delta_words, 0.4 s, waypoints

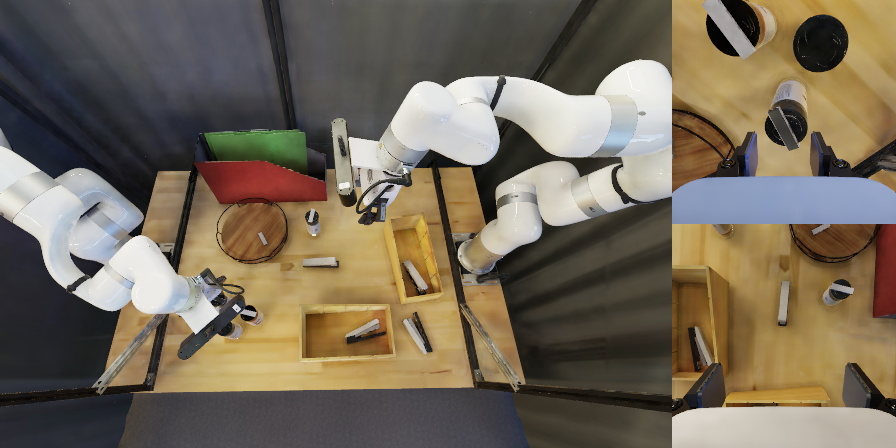R 57 613 341, -28 96 -4, -7 2 100, 89. L -344 849 182, -4 98 18, -74 10 -66, 46. Camera 1002, 0 90 43, 100 0 0

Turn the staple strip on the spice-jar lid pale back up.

L left 1 down 1 near 6 tipaway 11 cw 27 tipleft 5 open 9
